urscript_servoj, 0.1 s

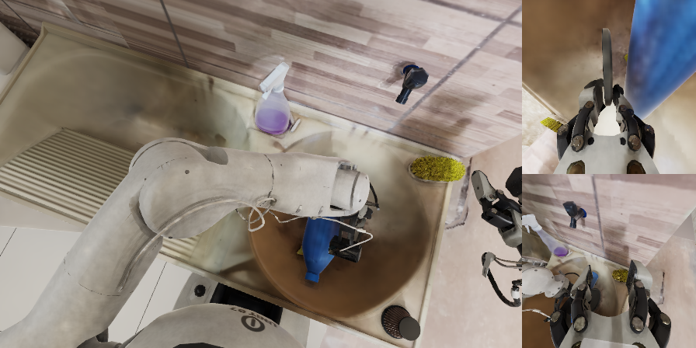R joints -69 47 73 -126 34 -9 -6, 468 -292 268, 86 40 -31, 42 -91 1, 62. L joints 155 105 -137 -69 75 -24 20, 395 -180 -49, 2 -42 -91, -2 91 -42, 13. Camera 231 25 705, 24 9 -97, 34 -94 0
servoj([-1.2080, 0.8179, 1.2690, -2.1982, 0.5934, -0.1614, -0.0996]) # right
rq_move(123) # right
servoj([2.6981, 1.8360, -2.3934, -1.2081, 1.3175, -0.4249, 0.3433]) # left
rq_move(228) # left

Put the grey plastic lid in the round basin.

rq_move(124) # right
servoj([2.7433, 1.8515, -2.3689, -1.1862, 1.3415, -0.3926, 0.3362]) # left
rq_move(255) # left
